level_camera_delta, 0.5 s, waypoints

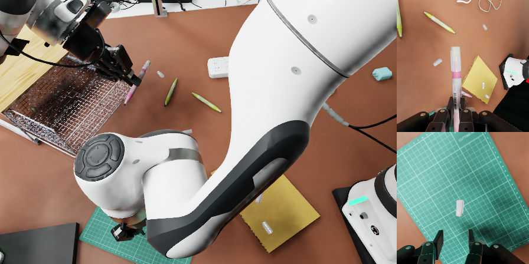R -137 636 135, -1 100 -3, 76 3 65, 40. L -173 469 444, 67 71 -21, 67 -71 -22, 12. Camera 716, -2 85 53, 100 3 0

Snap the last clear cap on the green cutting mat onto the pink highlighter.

R495503505504502499499 L500500500500500500488
